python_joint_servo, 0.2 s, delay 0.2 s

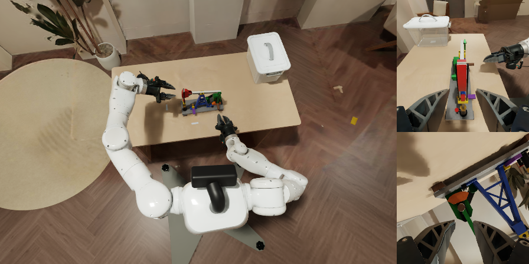R joints -79 -46 33 -102 -111 24 27, 483 -113 88, 95 22 -23, -8 86 50, 32. L joints 4 -52 9 -41 -64 -5 -78, 565 160 249, 7 -83 -55, -100 -9 0, 36. Camera -32 48 1280, 33 -1 -94, -5 -100 0
right.servo_j([-1.370, -0.811, 0.581, -1.777, -1.935, 0.415, 0.475])
right.gripper.move(0.032)
left.servo_j([0.070, -0.905, 0.156, -0.711, -1.124, -0.089, -1.360])
left.gripper.move(0.036)

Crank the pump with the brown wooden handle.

finish()
